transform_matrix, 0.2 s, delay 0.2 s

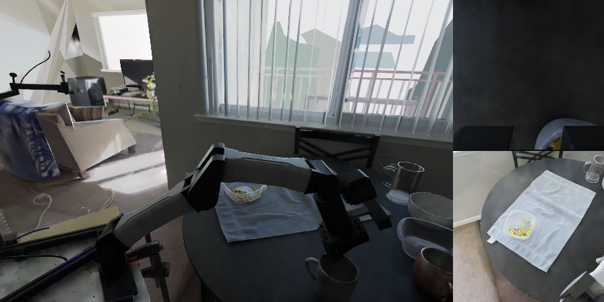R 479 -303 93, 36 -29 -89, -64 -77 -1, 7. Camera 7 -527 587, 50 77 -40, 84 -54 0
matrix: 0.680 -0.641 0.356 0.479 -0.571 -0.767 -0.291 -0.303 0.460 -0.006 -0.888 0.093; gripper: 0.007

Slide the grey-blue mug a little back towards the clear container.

matrix: 0.681 -0.641 0.355 0.479 -0.571 -0.768 -0.291 -0.303 0.459 -0.004 -0.888 0.093; gripper: 0.029
